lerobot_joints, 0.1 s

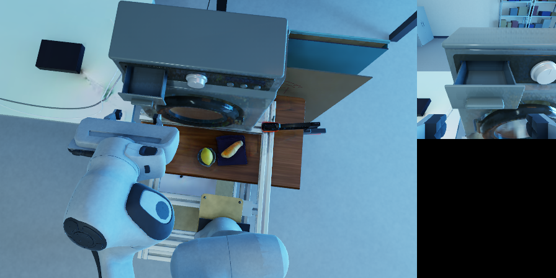R joints 12 -66 41 -170 0 155 92, 284 238 459, 81 0 -58, 0 -100 0, 73. Camera 138 61 1081, 18 3 -98, 12 -99 0
{"j1.pos": 12.3, "j2.pos": -65.5, "j3.pos": 41.3, "j4.pos": -170.0, "j5.pos": 0.4, "j6.pos": 154.7, "j7.pos": 91.8, "grip.pos": 94}

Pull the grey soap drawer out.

{"j1.pos": 11.8, "j2.pos": -64.6, "j3.pos": 41.5, "j4.pos": -169.4, "j5.pos": 0.5, "j6.pos": 154.7, "j7.pos": 91.7, "grip.pos": 96}
